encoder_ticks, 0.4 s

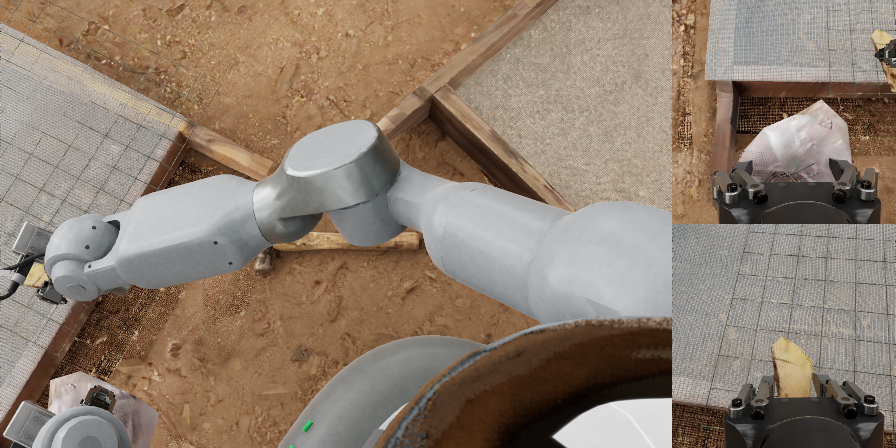R joints -7 87 -51 42 82 -33 24, 649 37 110, 46 17 -87, 34 -94 0, 41. L joints 21 -47 45 -103 -115 11 -72, 435 168 182, 34 8 -94, 23 -97 -1, 81. Camera 118 15 1247, 20 -26 -95, -79 -61 0
1969,3032,1465,2521,2979,1667,2325,41,2288,1518,2558,880,736,2173,1234,81

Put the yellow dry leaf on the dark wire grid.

1980,3044,1421,2494,3010,1688,2311,33,2285,1519,2562,880,735,2171,1235,74
